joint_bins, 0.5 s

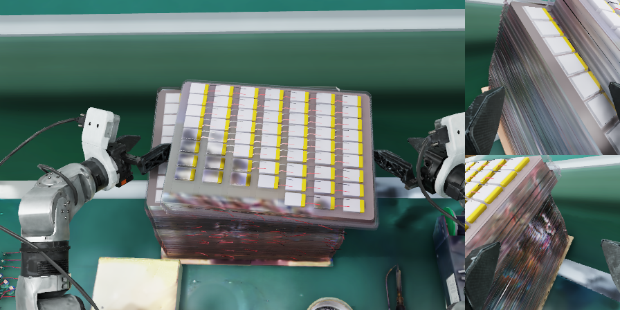R joints -60 -54 6 42 44 50 49, 430 -222 221, 72 59 -38, 46 -80 -38, 82. L joints -66 52 -13 33 -56 57 -34, 442 164 215, 69 -62 -37, -47 -78 41, 81. Camera 0 1 925, 51 4 -86, 2 -100 -3

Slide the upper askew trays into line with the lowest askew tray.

124 124 133 143 123 120 142 255 128 129 128 128 129 127 127 255
